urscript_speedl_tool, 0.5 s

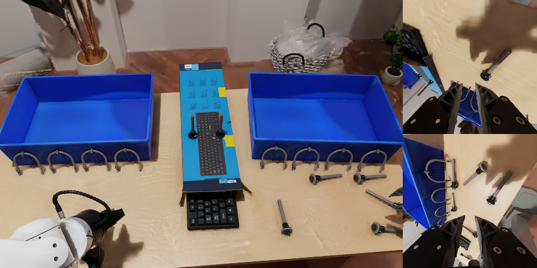R 439 676 341, -40 84 37, 18 46 -87, 23. L -218 716 327, 14 77 62, -90 36 -25, 22. Camera 796, 0 78 62, 100 0 0

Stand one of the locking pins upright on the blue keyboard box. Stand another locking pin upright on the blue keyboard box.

speedl(in_tool([0.083, 0.091, -0.002, -0.17, 0.05, 0.54]), a=5) # right
rq_move(185) # right
speedl(in_tool([0.043, 0.065, -0.035, -0.14, -0.02, 0.61]), a=5) # left
rq_move(185) # left
